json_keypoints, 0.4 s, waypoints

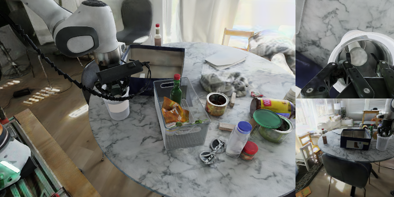R 412 -104 104, 1 1 -100, -94 33 0, 42. Camera 133 -579 569, 51 53 -68, 69 -73 -6
{"arm": {"points": [411.4, -105.6, 223.7, 441.2, -114.5, 103.8, 383.0, -94.2, 103.7]}}

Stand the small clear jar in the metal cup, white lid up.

{"arm": {"points": [413.2, -109.1, 277.9, 441.8, -119.6, 157.8, 383.8, -98.5, 158.0]}}
